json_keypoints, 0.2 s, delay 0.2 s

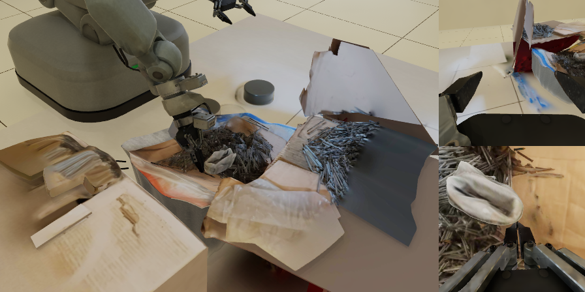R 549 -257 185, 52 -11 -85, 25 -93 27, 4. L 301 211 381, 95 -15 -27, -17 -99 -3, 101. Camera 1093 -807 906, -51 58 -64, 75 67 1
{"right": {"points": [486.8, -244.9, 286.7, 545.8, -246.5, 181.5, 551.8, -268.5, 187.9]}, "left": {"points": [186.3, 229.6, 413.3, 290.5, 151.4, 379.9, 310.6, 271.1, 382.9]}}

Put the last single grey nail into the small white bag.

{"right": {"points": [485.2, -255.3, 319.6, 544.6, -258.6, 214.9, 549.7, -277.2, 220.3]}}
